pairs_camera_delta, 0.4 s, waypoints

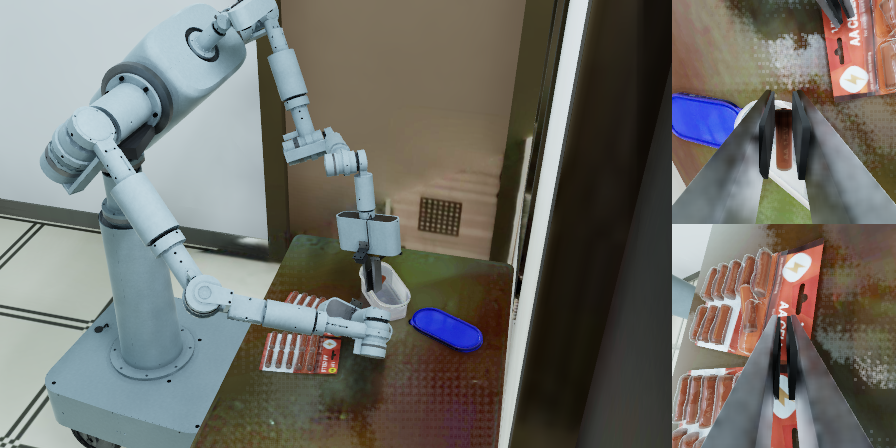R 3 241 1869, -26 19 95, 88 45 15, 4. L 90 146 1880, 10 94 32, -82 -10 56, 13. Camera 1277, 0 -83 -56

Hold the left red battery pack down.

R: position x=-1 y=+3 z=+0 rotation rx=-0.7 ry=-0.1 rz=+0.3 grip=+1 | L: position x=+36 y=-7 z=+11 rotation rx=+0.6 ry=+4.8 rz=-1.5 grip=-13
